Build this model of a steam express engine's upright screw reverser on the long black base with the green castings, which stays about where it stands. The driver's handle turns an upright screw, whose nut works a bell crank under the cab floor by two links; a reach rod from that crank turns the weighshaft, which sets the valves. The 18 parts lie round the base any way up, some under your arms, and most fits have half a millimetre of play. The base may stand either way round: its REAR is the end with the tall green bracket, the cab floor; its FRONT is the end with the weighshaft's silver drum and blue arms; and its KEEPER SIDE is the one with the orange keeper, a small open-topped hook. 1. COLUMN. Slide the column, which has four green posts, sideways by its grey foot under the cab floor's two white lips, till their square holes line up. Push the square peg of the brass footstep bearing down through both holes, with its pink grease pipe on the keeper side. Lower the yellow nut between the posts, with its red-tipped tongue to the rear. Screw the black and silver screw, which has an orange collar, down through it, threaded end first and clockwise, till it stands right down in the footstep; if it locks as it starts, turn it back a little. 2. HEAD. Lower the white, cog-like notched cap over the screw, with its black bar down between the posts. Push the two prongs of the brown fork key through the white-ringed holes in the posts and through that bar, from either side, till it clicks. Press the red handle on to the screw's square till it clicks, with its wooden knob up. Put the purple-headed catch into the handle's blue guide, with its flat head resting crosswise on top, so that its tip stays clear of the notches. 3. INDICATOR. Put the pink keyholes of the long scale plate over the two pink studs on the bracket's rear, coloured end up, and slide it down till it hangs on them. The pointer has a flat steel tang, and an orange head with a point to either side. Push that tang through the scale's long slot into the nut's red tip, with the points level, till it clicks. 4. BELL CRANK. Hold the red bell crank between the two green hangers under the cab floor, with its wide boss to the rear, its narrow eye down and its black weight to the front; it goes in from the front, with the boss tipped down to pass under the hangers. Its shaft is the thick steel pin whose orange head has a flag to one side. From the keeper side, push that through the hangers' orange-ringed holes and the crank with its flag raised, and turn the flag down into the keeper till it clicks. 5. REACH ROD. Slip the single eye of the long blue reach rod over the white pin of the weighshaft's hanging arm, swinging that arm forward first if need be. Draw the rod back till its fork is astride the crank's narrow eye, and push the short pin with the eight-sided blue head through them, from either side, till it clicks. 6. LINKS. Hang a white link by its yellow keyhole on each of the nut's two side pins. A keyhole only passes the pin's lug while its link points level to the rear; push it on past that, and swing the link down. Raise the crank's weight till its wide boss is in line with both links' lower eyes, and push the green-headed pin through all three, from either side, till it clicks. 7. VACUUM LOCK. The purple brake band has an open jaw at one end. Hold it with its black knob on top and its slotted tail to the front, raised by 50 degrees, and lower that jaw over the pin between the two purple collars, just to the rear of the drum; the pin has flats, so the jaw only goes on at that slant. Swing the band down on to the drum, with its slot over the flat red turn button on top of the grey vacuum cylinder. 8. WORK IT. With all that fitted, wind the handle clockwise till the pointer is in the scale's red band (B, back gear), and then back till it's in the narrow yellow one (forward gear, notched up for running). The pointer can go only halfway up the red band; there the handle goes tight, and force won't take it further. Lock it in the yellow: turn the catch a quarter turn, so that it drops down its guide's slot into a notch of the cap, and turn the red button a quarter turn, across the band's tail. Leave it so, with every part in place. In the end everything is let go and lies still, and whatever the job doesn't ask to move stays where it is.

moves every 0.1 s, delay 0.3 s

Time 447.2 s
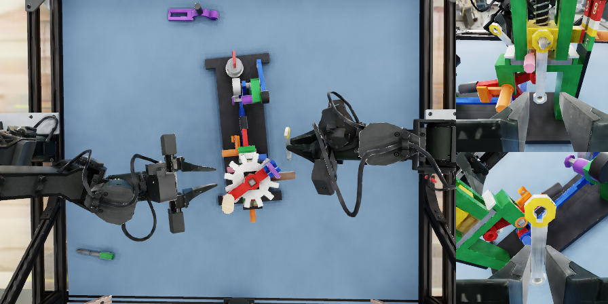C592 R523650246414552497531556577011 L488648230596526510511501401027

R490490478475499511490
R493489479475498510490
R496489479476497509490
R499489480477497507490
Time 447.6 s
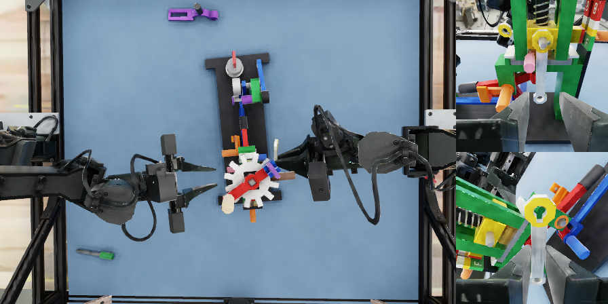C592 R517646238408535485522582553011 L488648230596526510511501401027

R501490482479496506490
R502491485482495505490
R503492487485496504490
R504494489487496503490
